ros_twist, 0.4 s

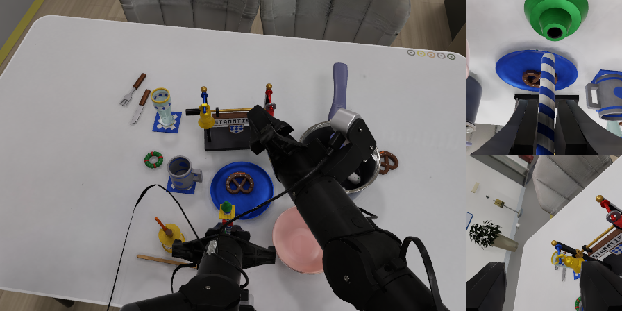R 396 -49 293, 84 49 -24, 7 -54 -84, 50. L 294 -2 118, 65 3 -76, -7 100 -2, 11. Camera 116 -37 698, 49 7 -87, 14 -99 0

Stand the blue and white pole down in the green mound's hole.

right_twist: {linear: {x: 0.000, y: 0.000, z: 0.000}, angular: {x: 0.00, y: 0.00, z: 0.00}}
right_gripper: {position: 0.050}
left_twist: {linear: {x: -0.001, y: 0.000, z: -0.023}, angular: {x: 0.00, y: 0.00, z: 0.01}}
left_gripper: {position: 0.000}
